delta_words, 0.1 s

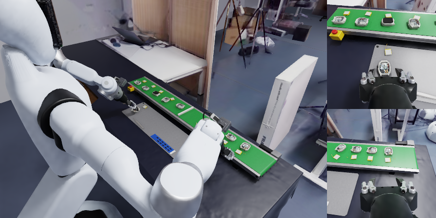R 272 726 685, 43 79 44, 71 0 -71, 66. L -183 821 1165, 38 81 44, 76 0 -65, 63. Camera 854, 0 58 82, 100 -1 0

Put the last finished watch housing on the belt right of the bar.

R right 0 tipaway 0 open 1 L right 7 down 16 away 11 ccw 1 tipleft 1 close 1
